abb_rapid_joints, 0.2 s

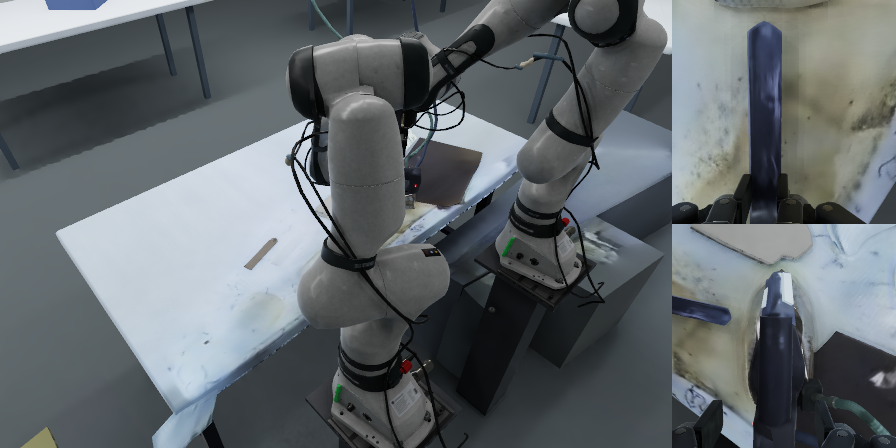R joints -1 -13 13 -153 4 139 -32, 399 -223 170, 0 -1 -100, 66 -76 1, 68. L joints -25 18 -18 -140 10 158 10, 350 -40 39, 0 -3 -100, -88 -47 2, 23. Camera -326 682 950, 55 -49 -68, -67 -74 0
T_ROB_R: MoveAbsJ [-0.6,-13.3,12.7,-152.5,3.5,139.0,-32.4], vmax, fine, tool0;
T_ROB_R: g_MoveTo 68.3;
T_ROB_L: MoveAbsJ [-24.6,18.4,-17.6,-139.6,10.4,157.6,10.0], vmax, fine, tool0;
T_ROB_L: g_MoveTo 22.6;

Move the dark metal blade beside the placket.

T_ROB_R: g_MoveTo 67.8;
T_ROB_L: MoveAbsJ [-19.5,11.5,-17.8,-145.1,8.9,155.5,17.8], vmax, fine, tool0;
T_ROB_L: g_MoveTo 0.4;
